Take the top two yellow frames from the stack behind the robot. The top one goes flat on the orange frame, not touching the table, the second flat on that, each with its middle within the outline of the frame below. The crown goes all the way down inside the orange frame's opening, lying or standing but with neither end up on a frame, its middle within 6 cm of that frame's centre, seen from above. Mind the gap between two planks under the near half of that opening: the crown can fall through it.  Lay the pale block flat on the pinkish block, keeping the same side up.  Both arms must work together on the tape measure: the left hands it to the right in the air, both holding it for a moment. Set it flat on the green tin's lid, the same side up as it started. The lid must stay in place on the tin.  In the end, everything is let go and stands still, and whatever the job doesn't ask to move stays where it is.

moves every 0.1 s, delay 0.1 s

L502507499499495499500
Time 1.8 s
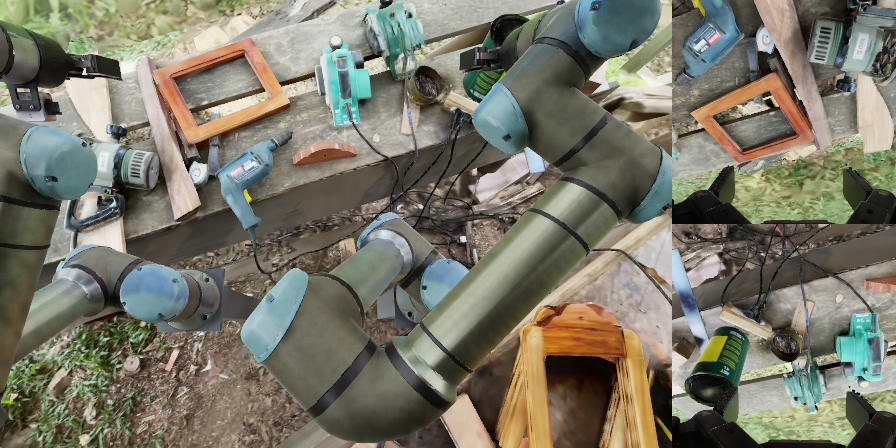C575 R571649365498587549400500497088 L392649360501588548400501500088

L505514499498490498500
L509526497497482497500
L512533497497477497500
L516544495496469496500
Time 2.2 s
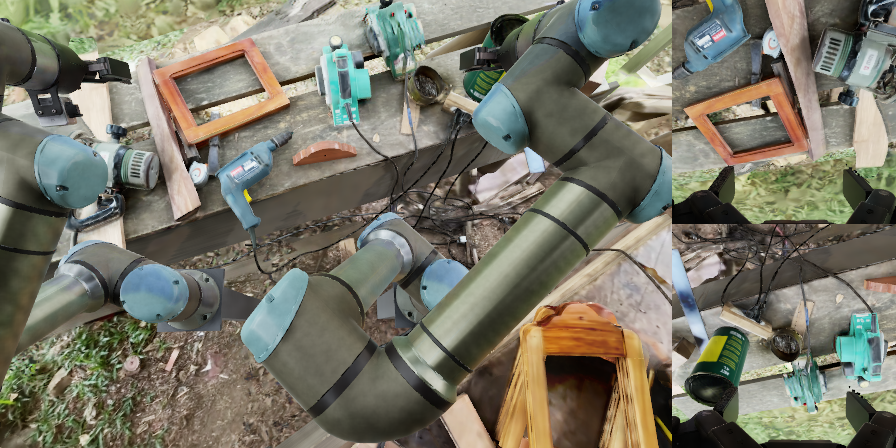C575 R571649365498587549400500497088 L394655360496589546401504485088

L518550495495465495500
L519555494494461494500
L520556494493461493500
L521557494493460493500
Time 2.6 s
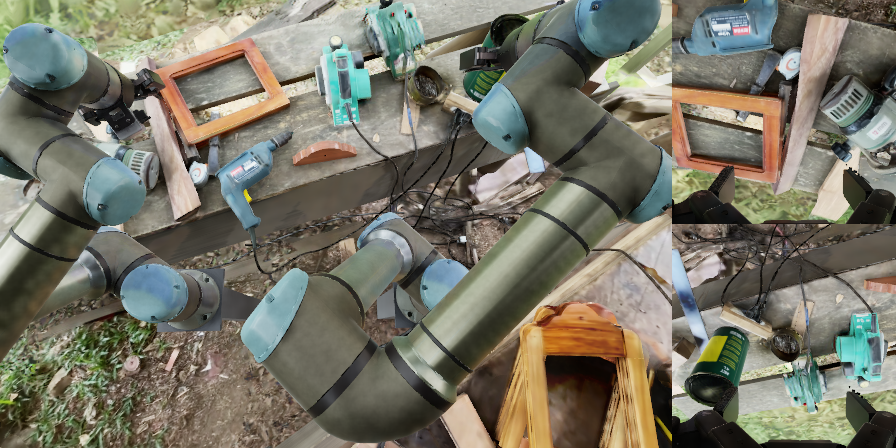C575 R571649365498587549400500497088 L401674358484592535418508443088

L521558493494460493500
L520561493494460494500
L519563494494460494500
L514567495493462494500
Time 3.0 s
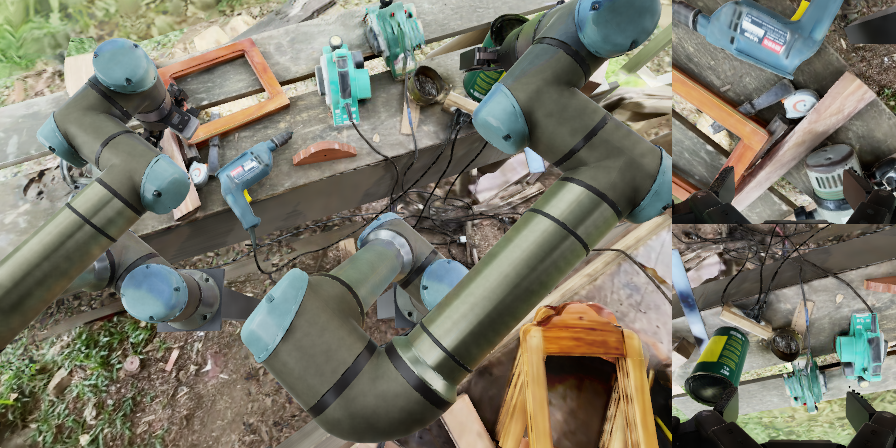C575 R571649365498587549400500497088 L408696355479596517459507409088

L509570495494464495500
L502566496495472496500
L499560497497479497500
L496546498498487498500
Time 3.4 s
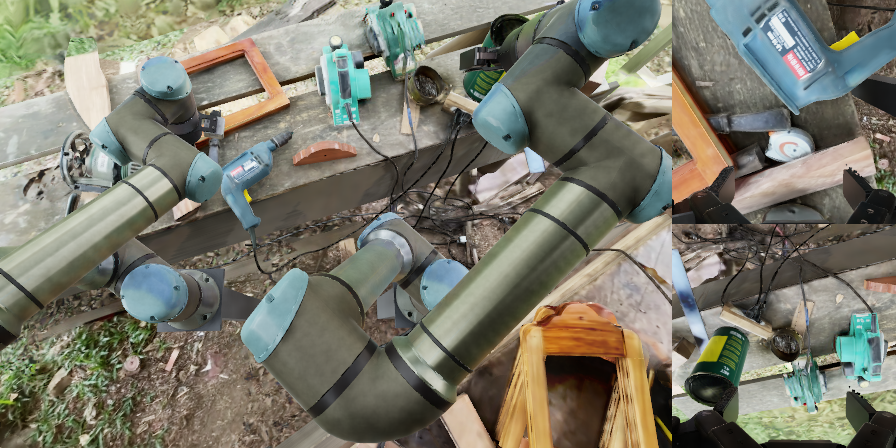C575 R571649365498587549400500497088 L411721354481598502500502400088

L496536498499491499500
L497518499499496499500
L498508500
hold
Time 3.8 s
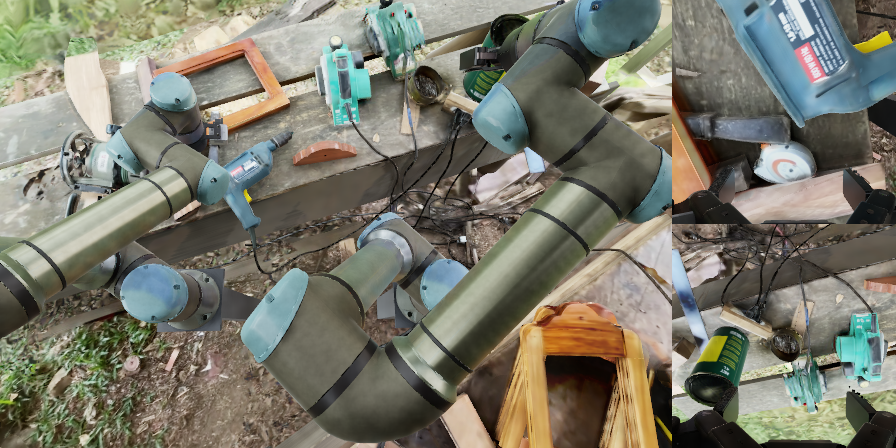C575 R571649365498587549400500497088 L410732353483598498510500401088

hold
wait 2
L499510499500501505494
L498521499500502510494
L497529497499504514494
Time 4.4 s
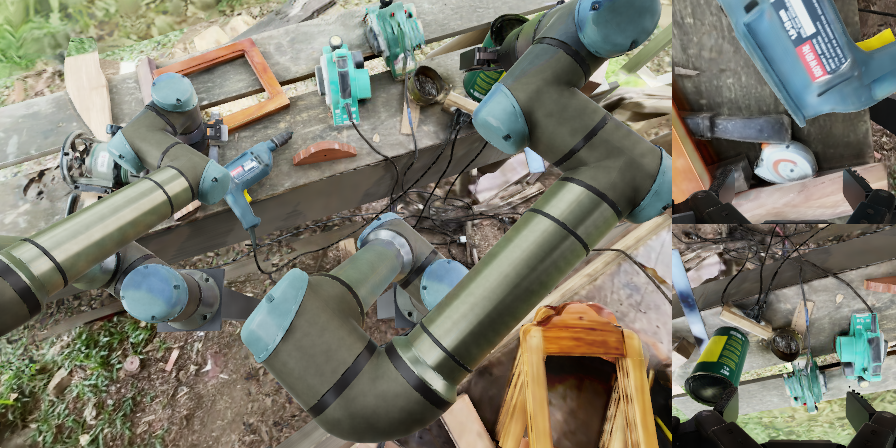C575 R571649365498587549400500497088 L410734353480598498509500400085

L497529498499504514500
L498518498499503509500
L499508499500501503500
hold
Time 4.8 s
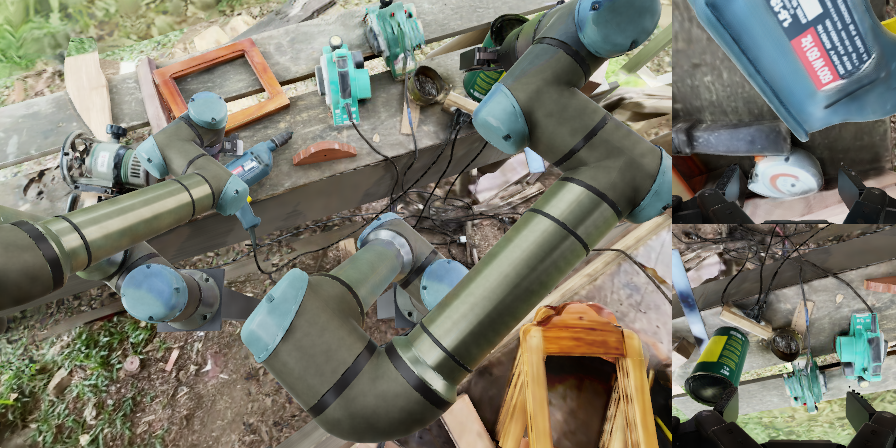C575 R571649365498587549400500497088 L409743353466594499505500400082

hold
hold
hold
L497507499
L494513498499502501500
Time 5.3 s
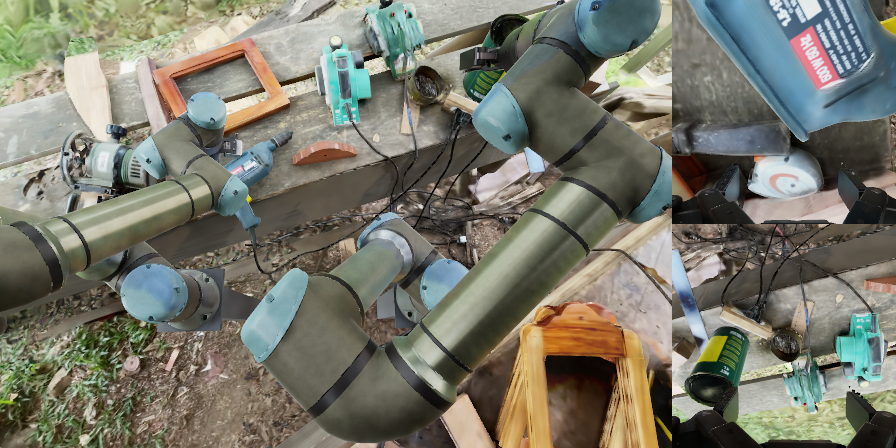C575 R571649365498587549400500497088 L409743353466594499505500400082

L493516498
L494513499
L495511500
L495511500
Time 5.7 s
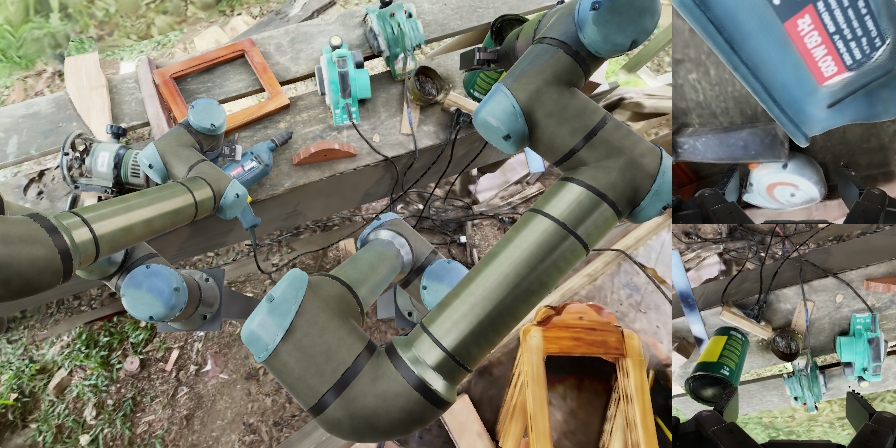C575 R571649365498587549400500497088 L407748352465594498503500400082

L496511500
L496511500
L497507500
L498503500
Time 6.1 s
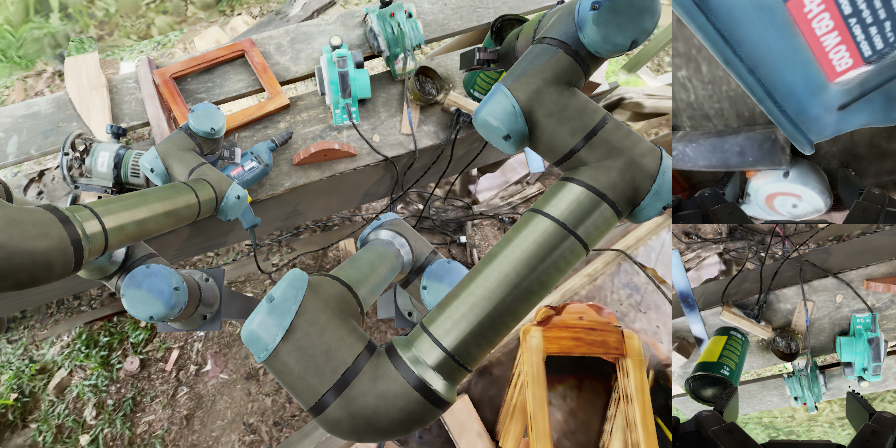C575 R571649365498587549400500497088 L405752352465594498503500400082

hold
hold
L500500500500500500460
L500500500500500500460
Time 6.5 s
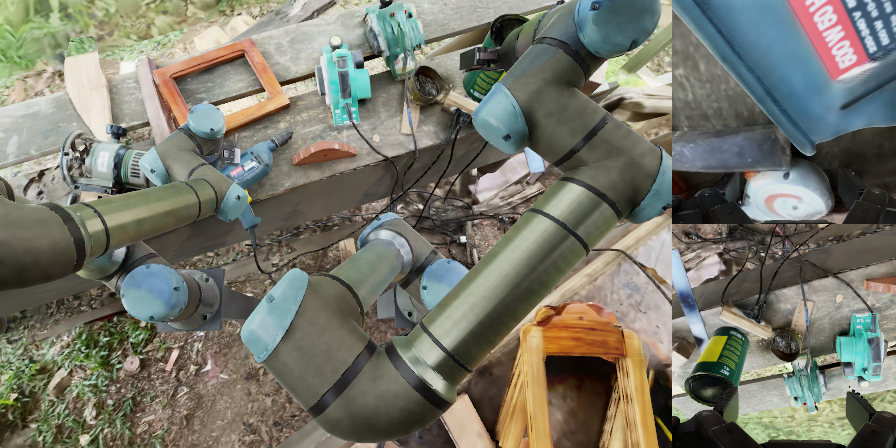C575 R571649365498587549400500497088 L405752352465594498503500400081

L500500500500500500460
L500500500500500500460
L500500500500500500460
L500500500500500500460
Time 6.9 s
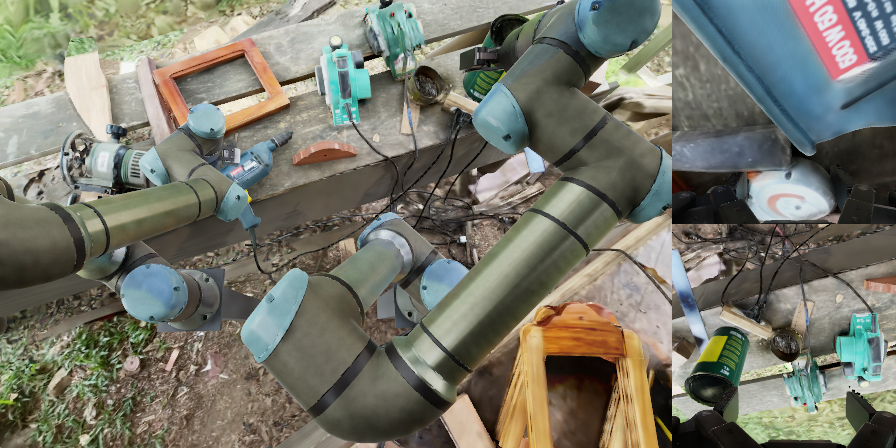C575 R571649365498587549400500497088 L405752352465594499503500400070

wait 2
L500498500
L500497501
L500494502
L501493503
L501492502
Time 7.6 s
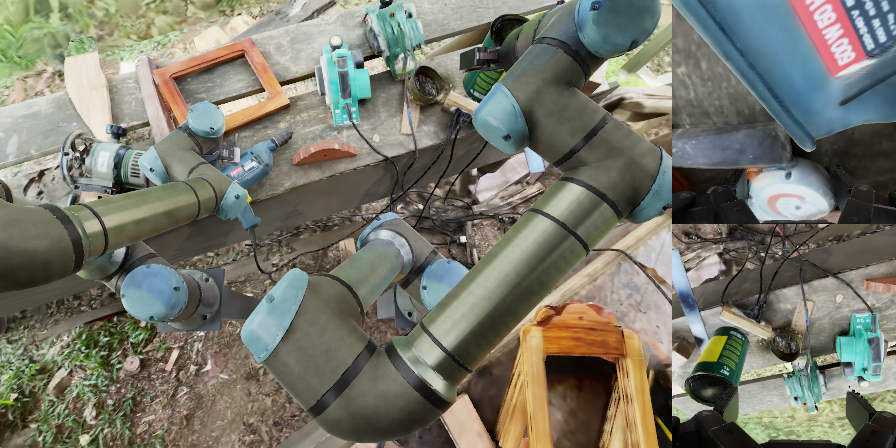C575 R571649365498587549400500497088 L405751352465594498503499400070

L501493502
L502493502
L503493502
L504494501
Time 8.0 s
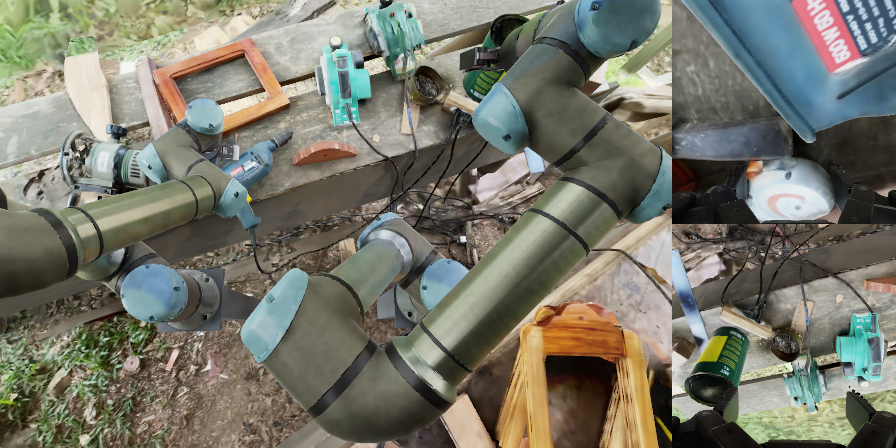C575 R571649365498587549400500497088 L405748353465594498504499400070

L504494501
L506493501
L507491501
L508488502
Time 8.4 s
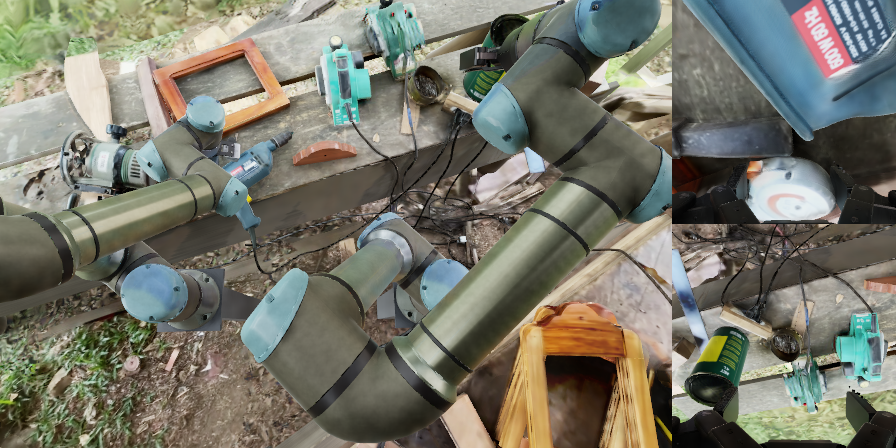C575 R571649365498587549400500497088 L406746353465594498504499400070

L508486502
L509482503
L510480502
L507486502
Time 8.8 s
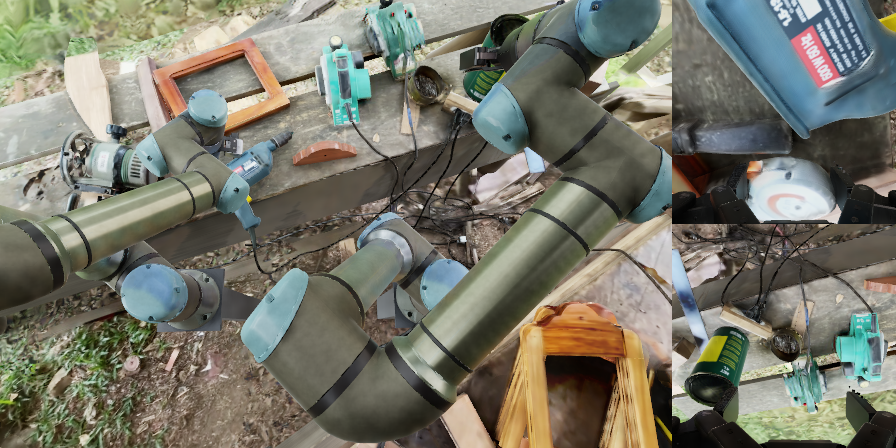C575 R571649365498587549400500497088 L409741353465594498504499400070

L503494501
hold
hold
L507490504501502499490
L512480508501505499490
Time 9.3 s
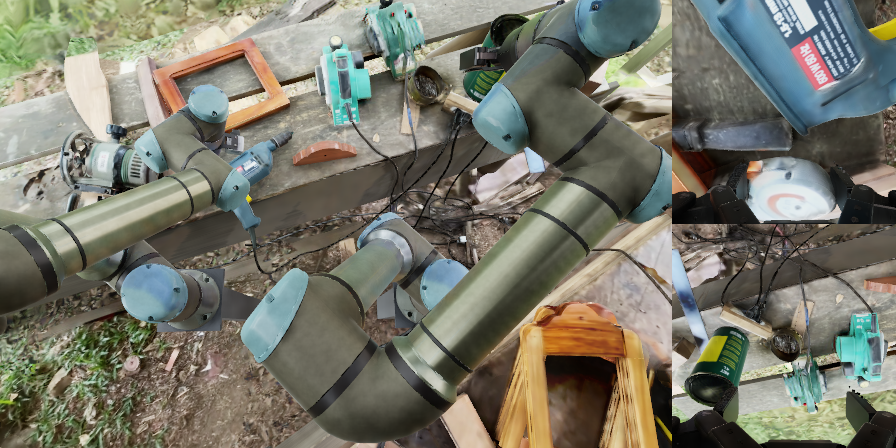C575 R571649365498587549400500497087 L410738354465594498503500400070

L525468517500512500490
L533464524500517500490
L547470534500525500490
L554479539500531500490
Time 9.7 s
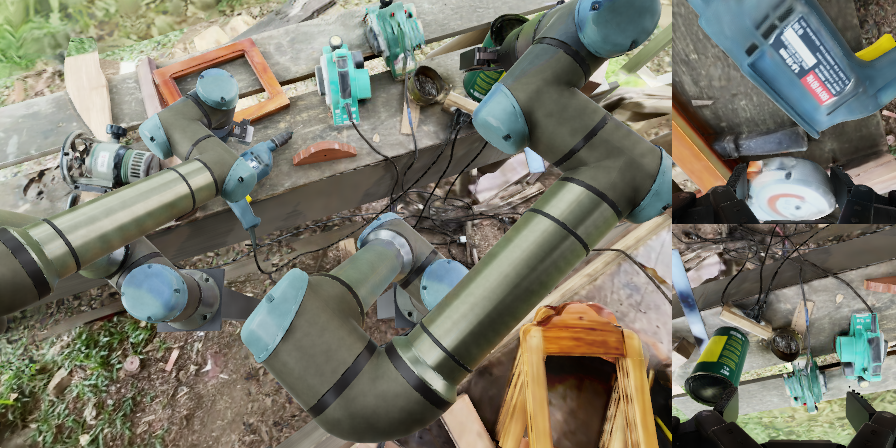C575 R571649365498587549400500497087 L420728360466594504487500401070

L560490542500535501490
L561495542500536500490
L560500542500536500490
L560500542500536500490
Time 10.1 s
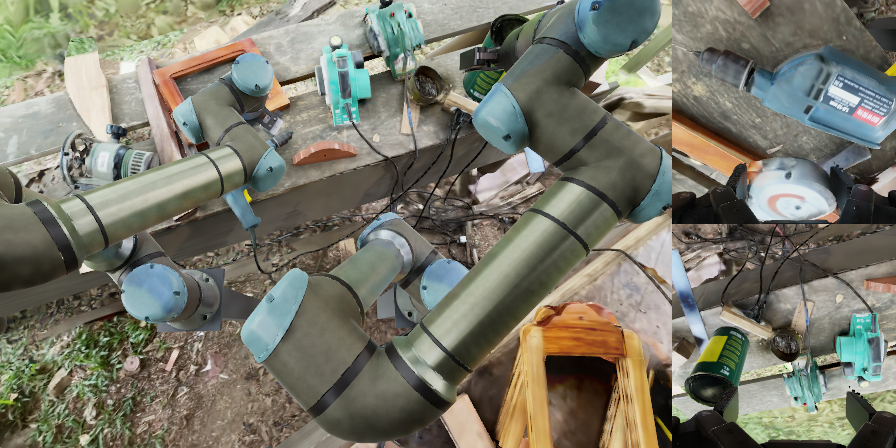C575 R571649365498587549400500497087 L441724376471594518446500416070

L560505542501535500490
L561511542501535500490
L552525536500529500490
L543535529500523501490
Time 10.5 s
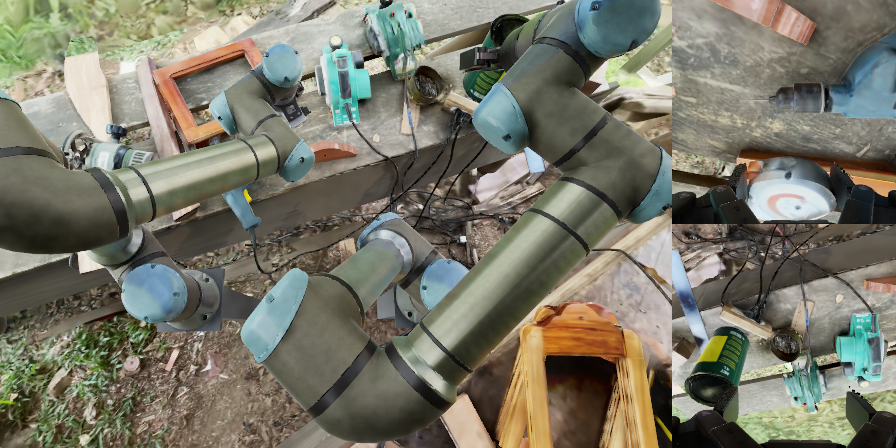C575 R571649365498587549400500497087 L463726391482594530415500448070

L527537518500514500490
L519532512500509500490
L509517505500504500490
L503508502
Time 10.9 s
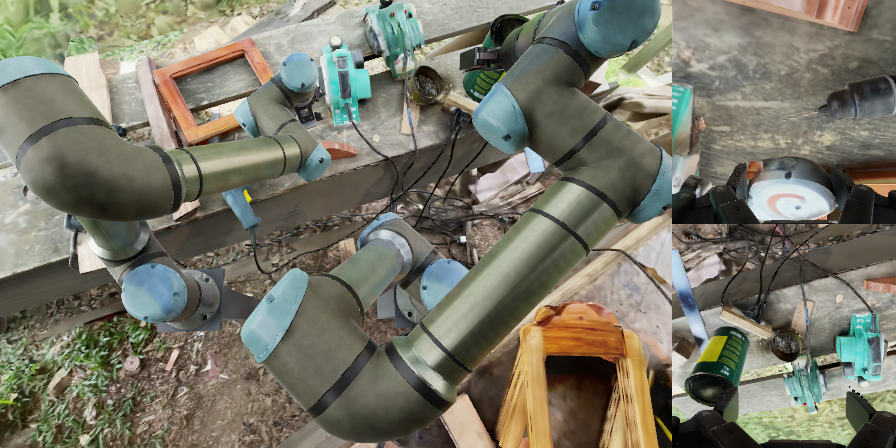C575 R571649365498587549400500497087 L473739398487594532407500464070

hold
hold
hold
L501508500
L501517500
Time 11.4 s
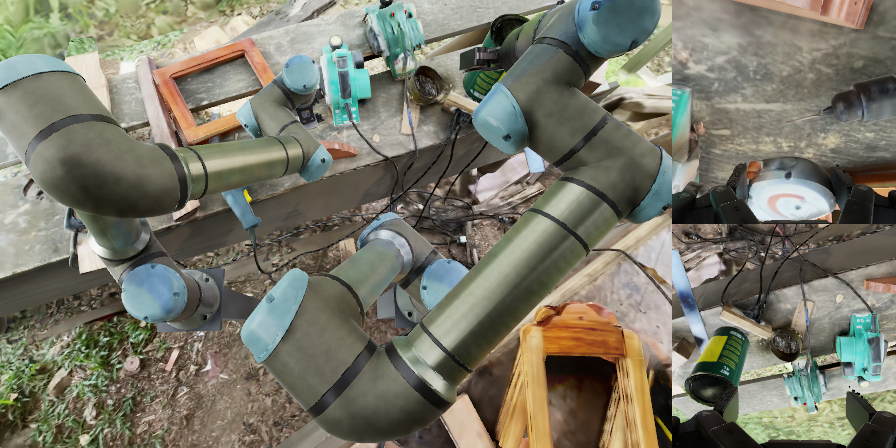C575 R571649365498587549400500497087 L473740399487594533406500465070

L501525500
L500526500
L500521500
L500516499
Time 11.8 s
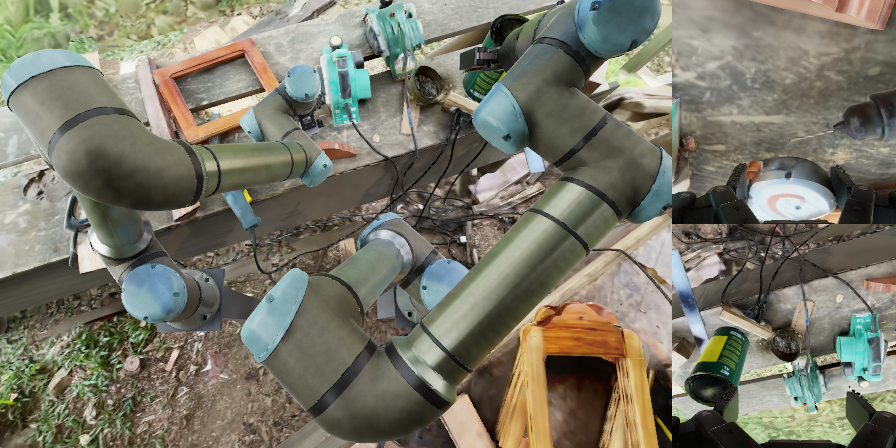C575 R571649365498587549400500497087 L474749399488594533406500465070

L500512499
L500512499
L500507500
L500503500
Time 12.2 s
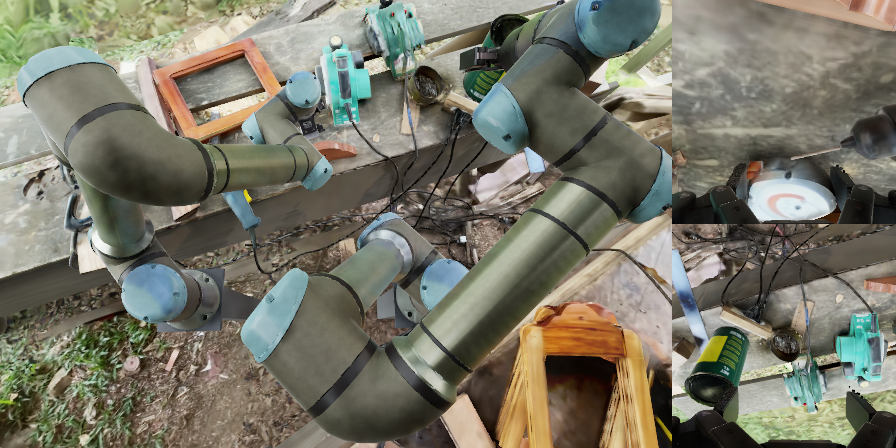C575 R571649365498587549400500497087 L474752398488594533406500465070

hold
hold
L500500500500500500514
L500500500500500500511
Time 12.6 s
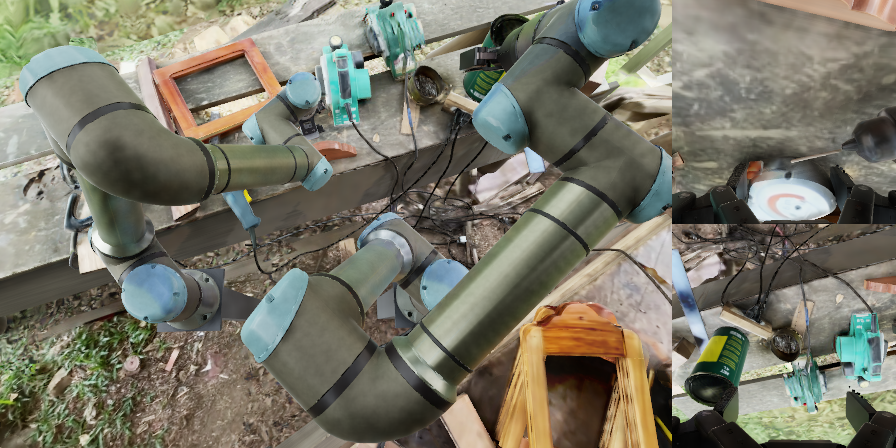C575 R571649365498587549400500497087 L474753398487594533406500465070

L500500500500500500511
L500500500500500500506
L500489500499503500500
L500478500498505500500
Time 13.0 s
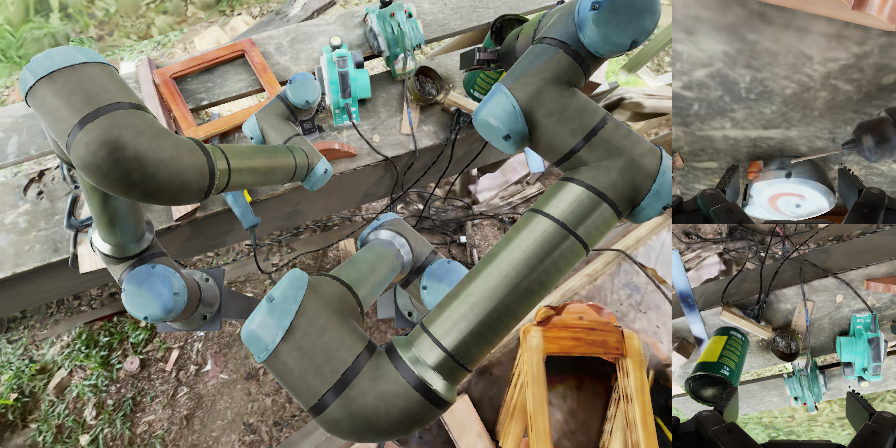C575 R571649365498587549400500497087 L474752398487594533406500465081

L501470501497512501500
L501472502496517502500
L502482503494527503500
L503491504492533503500
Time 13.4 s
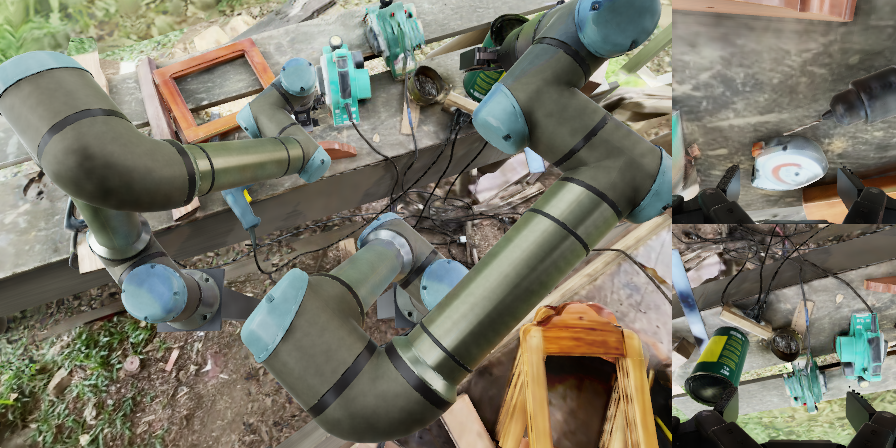C575 R571649365498587549400500497087 L474743399491595530402497482080

L504497504490540504500
L505498504489543504500
L505499505489546504500
L504499505489546504500
